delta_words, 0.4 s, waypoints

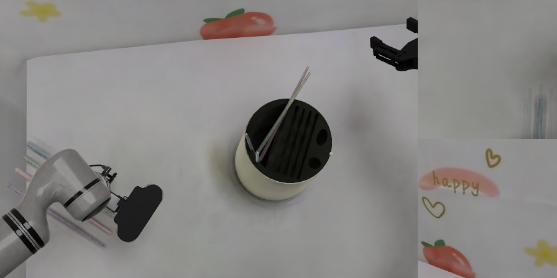R 297 642 320, -38 58 72, 88 -1 47, 62. L -216 884 101, -15 98 10, -53 0 -85, 3. Camera 902, 0 97 23, 100 0 0

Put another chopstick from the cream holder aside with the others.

L right 4 down 2 near 1 tipaway 0 open 16
